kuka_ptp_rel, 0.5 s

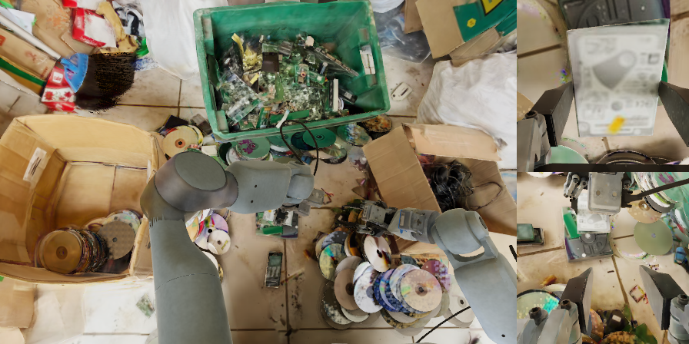R joints -71 51 21 114 -16 -23 -60, 385 -136 253, 34 54 -77, 94 -26 24, 41. L joints -11 -78 95 -71 -34 36 35, 437 25 88, 2 0 -100, -96 27 -2, 67. Camera 148 196 1158, 37 -9 -92, -4 -100 9

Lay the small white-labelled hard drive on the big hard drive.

R: GRIP(41.7)
L: PTP_REL {A1 4.43, A2 -2.67, A3 0.52, A4 6.01, A5 0.13, A6 -1.75, A7 -0.86}
L: GRIP(26.6)
